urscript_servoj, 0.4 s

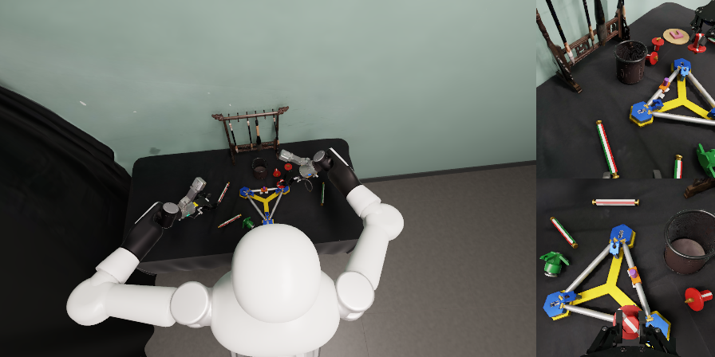R joints 80 34 -92 -59 55 27 58, 529 -73 137, 2 70 -71, 94 -26 -23, 17. L joints -88 81 108 -106 -69 22 -19, 449 261 152, 50 -50 -70, -71 -70 0, 52. Camera 0 -2 1267, 44 0 -90, -5 -100 -2
servoj([1.3944, 0.5961, -1.5992, -1.0236, 0.9661, 0.4715, 1.0185]) # right
rq_move(191) # right
servoj([-1.5319, 1.4167, 1.8859, -1.8563, -1.1985, 0.3847, -0.3345]) # left
rq_move(67) # left

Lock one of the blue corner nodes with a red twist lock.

servoj([1.3770, 0.5940, -1.6449, -1.0390, 0.8603, 0.3662, 0.9219]) # right
rq_move(255) # right
servoj([-1.5320, 1.4151, 1.8859, -1.8553, -1.1985, 0.3842, -0.3365]) # left
rq_move(64) # left
